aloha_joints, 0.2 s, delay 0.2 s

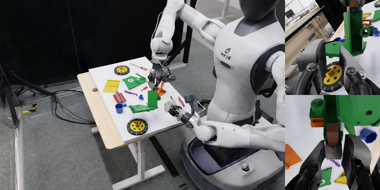R joints -137 34 127 -119 -20 -32 46, 393 -215 191, 24 19 -95, 96 7 25, 24. L joints 70 -61 -28 -90 86 -1 29, 388 -66 179, 39 -91 16, -78 -42 -46, 16. Camera 880 695 971, -32 -71 -63, -91 41 0
[1.225, -1.071, -0.496, -1.570, 1.503, -0.012, 0.500, 0.13, -2.387, 0.601, 2.214, -2.081, -0.352, -0.555, 0.797, 0.19]

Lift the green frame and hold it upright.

[1.187, -1.179, -0.479, -1.461, 1.523, -0.010, 0.495, 0.12, -2.397, 0.573, 2.230, -2.015, -0.340, -0.592, 0.739, 0.00]
